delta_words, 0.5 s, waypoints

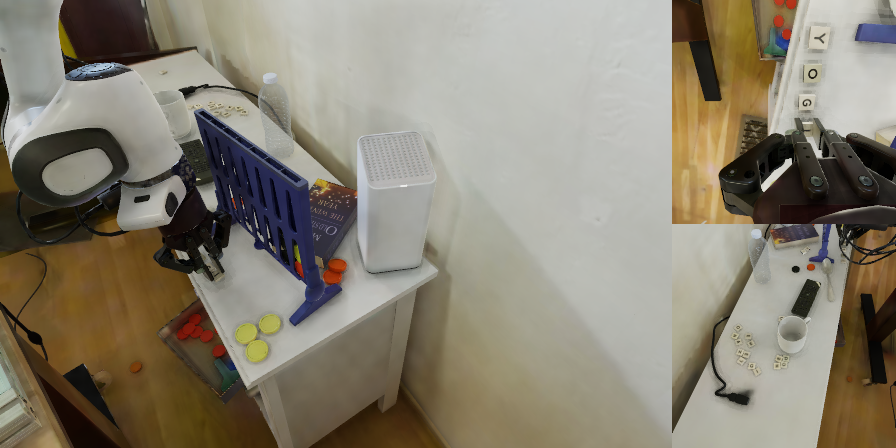R -222 533 453, 16 99 -3, 69 -8 72, 17. Camera 556, -2 69 72, 100 3 0

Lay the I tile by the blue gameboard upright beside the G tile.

R right 2 down 8 tipaway 1 cw 1 close 17
